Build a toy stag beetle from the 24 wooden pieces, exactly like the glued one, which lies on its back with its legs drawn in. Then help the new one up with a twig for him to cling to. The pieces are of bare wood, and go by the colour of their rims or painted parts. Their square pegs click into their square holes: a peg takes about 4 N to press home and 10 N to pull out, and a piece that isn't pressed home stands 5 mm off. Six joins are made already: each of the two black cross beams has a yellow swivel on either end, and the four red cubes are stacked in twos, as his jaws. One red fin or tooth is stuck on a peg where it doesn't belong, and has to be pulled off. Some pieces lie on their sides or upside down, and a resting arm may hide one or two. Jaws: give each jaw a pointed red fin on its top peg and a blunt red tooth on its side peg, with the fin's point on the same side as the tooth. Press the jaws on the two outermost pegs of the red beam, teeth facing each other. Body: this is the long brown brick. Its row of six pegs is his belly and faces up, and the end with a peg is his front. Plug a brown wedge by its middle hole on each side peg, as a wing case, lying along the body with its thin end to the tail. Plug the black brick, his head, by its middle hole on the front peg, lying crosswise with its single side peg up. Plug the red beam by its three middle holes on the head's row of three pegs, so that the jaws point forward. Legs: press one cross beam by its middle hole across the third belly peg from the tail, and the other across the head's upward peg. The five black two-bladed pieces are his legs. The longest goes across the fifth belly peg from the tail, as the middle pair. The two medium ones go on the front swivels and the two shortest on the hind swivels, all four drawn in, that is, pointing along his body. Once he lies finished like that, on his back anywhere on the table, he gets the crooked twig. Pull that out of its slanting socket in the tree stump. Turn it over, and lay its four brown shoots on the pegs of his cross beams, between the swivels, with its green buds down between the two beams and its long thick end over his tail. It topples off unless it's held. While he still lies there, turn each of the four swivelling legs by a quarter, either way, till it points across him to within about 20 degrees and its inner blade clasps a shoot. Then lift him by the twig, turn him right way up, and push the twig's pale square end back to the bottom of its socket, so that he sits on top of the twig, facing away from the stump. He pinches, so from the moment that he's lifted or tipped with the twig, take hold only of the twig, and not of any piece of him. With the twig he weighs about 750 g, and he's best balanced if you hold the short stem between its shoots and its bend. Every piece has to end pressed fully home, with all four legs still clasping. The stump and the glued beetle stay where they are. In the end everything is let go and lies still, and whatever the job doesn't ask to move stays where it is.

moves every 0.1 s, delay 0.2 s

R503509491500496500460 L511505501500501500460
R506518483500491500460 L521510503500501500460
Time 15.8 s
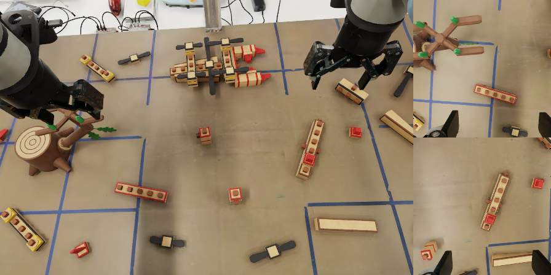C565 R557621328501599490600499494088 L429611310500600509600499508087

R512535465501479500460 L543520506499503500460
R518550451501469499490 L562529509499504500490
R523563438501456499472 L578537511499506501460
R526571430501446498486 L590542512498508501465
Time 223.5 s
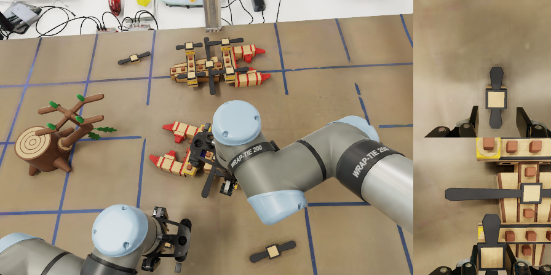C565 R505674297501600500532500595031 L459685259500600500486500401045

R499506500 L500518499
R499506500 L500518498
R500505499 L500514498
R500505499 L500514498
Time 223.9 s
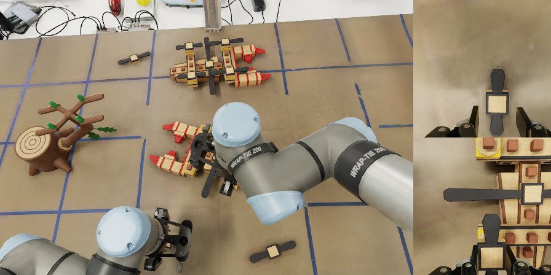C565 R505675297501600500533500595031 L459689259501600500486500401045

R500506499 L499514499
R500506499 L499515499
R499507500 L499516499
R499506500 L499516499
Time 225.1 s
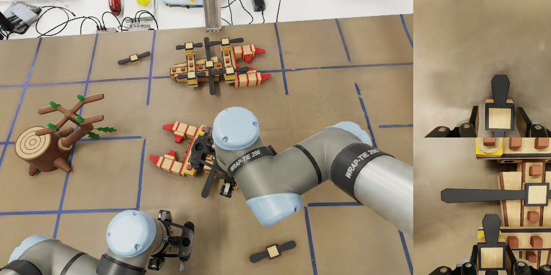C565 R505679297501600500533500595031 L459697259500600500487500401045

hold
hold
R500502500 L500500500500500500460
R500503500 L500500500500501500460
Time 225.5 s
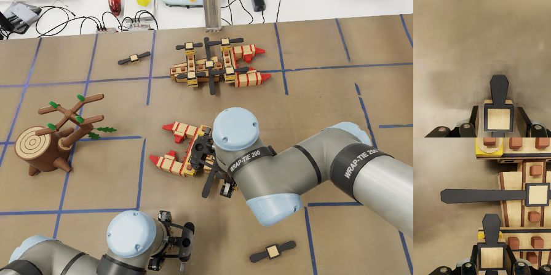C565 R505679297501600500533500595031 L459697259500600500486500401045

R500504500 L500500501500500500460
R500506500
R500506500 L500500501500500500468
R500507500 L500500501500500500468
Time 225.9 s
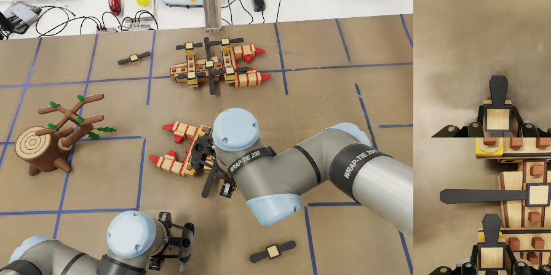C565 R505680297501600500533500595031 L459697259500600500486500401031

R500505500 L500500500500500500468
R500504500
R500502500
hold
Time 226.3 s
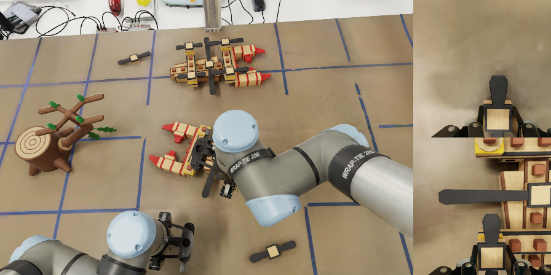C565 R505681297501600500532500595031 L459697259500600500486500401031

hold
hold
R500501500
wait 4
R500499500500500500514
R500498500500500500511
R500498500500500500511 L500491500
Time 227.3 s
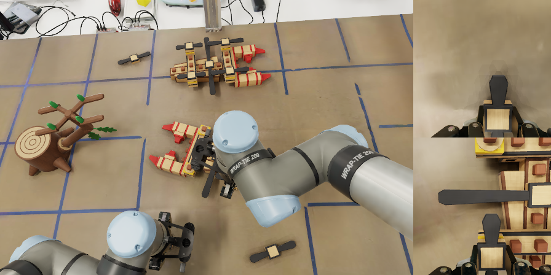C565 R505682297501600500532500595031 L459697259500600500486500401031

R500498500500500500511 L500482500
R500490500500500500509 L499463507
R500483500 L499448514
R507467496500497500500 L498432531500502500490
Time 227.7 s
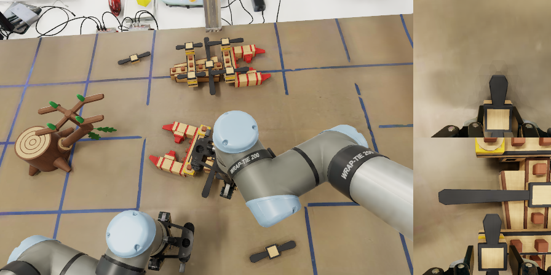C565 R505682297501600499532500595042 L459695259500600499486499401031

R515455492500495499500 L498421547500503500490
R539454479501487497500 L499414561500504500490
R561458466501479494500 L500411570500505500490
R570475446501471492500 L508415579501505500490
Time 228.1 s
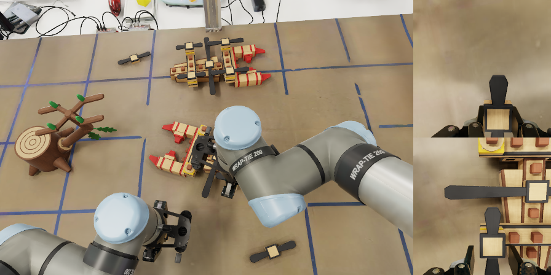C565 R507674296501600500530500595042 L459679267500600499485499401031

R572491428501465490500 L516421585501506500490
R556512415501462489500 L531437591500506500490
R539528406500461488500 L543451594500507500490
R521537410499465489500 L558471593500507500490
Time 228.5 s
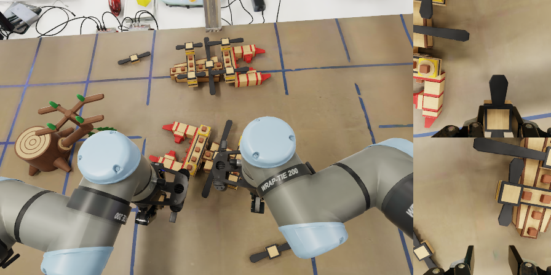C565 R523668283508600502506498600042 L461659286500600500481500402031

R509541416499470490500 L570487591500507500490
R502537432499477493500 L581506582500507500490
R499532445499483495500 L588520574500506500490
R498522463500489497500 L593535560500506500490
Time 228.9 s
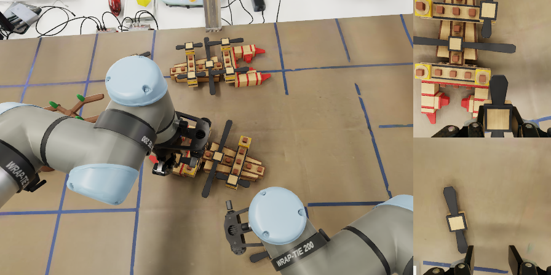C565 R528677261516599504477499597042 L475652309500600500475500403031

R499514477500493498500 L596545549500505500490
R499507487500496499500 L590550536500505500490
R500504493 L583551525500504500490
R500502497 L568545516500503500490
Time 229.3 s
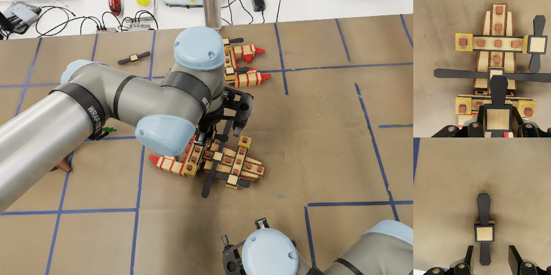C565 R528682253518598506469500595042 L497660323500600500471500404031

L555538511
L537526506
L523516504
L513509502
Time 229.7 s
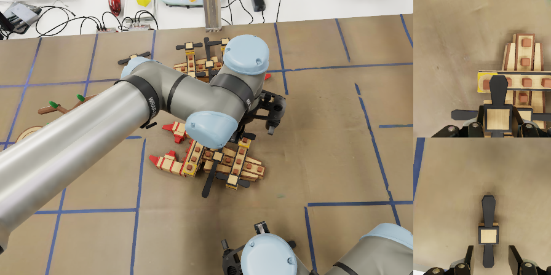C565 R528682252518598506468500595042 L512670327500600500469500405031

L507505501
L503502500
L502501500
hold
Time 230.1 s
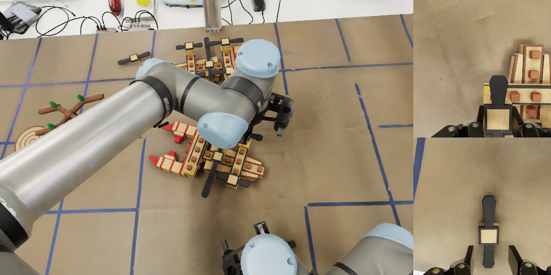C565 R528682252518598506468500595042 L515673328500600500468500405031

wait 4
R500503500 L499503500
R501507500 L499505500
R502511500 L499508500
R503514500 L499509500
R503516500 L499509500
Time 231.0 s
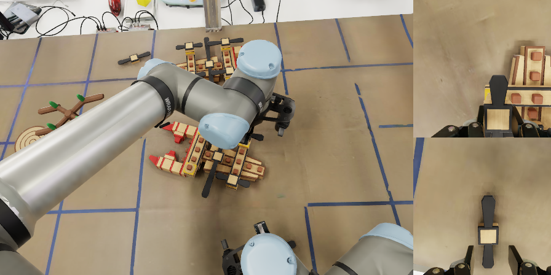C565 R528683252518598506468500595042 L516673328500600500468500405031

R503517500 L499508500
R503517500 L499507500
R504517500 L498507500
R504517500 L498506500
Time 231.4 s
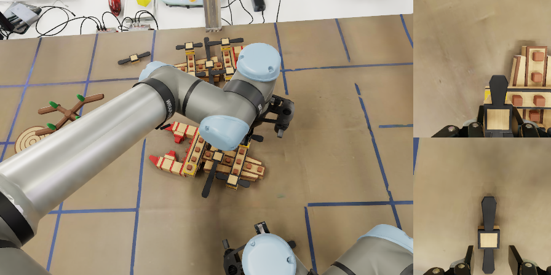C565 R528687252518598506468500595042 L516675328500600500468500405031

R503513500 L498505500
R503513500 L499505500
R503513500 L499506500
R503514501 L499507500
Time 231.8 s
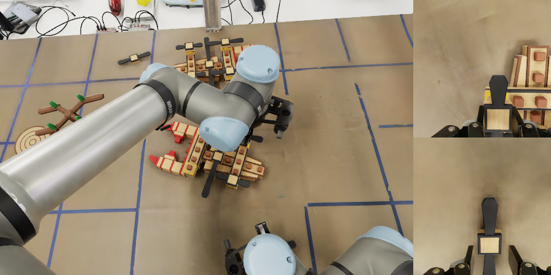C565 R529690253518598506468500595042 L516676328500600500468500405031

R503515501 L499507499
R503516501 L499506499
R504516500 L499506499
R503512500 L499505500
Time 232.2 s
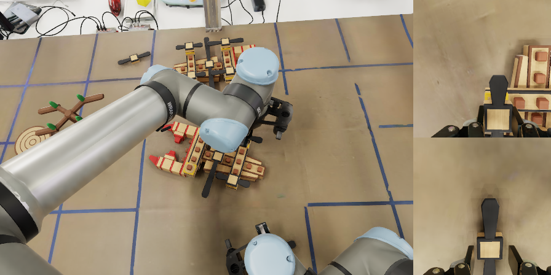C565 R530694253518598506468500595042 L515678328500600500468500405031

R502508500 L500504500
R502505499 L500504500
R501503499 L500504500
L499503500
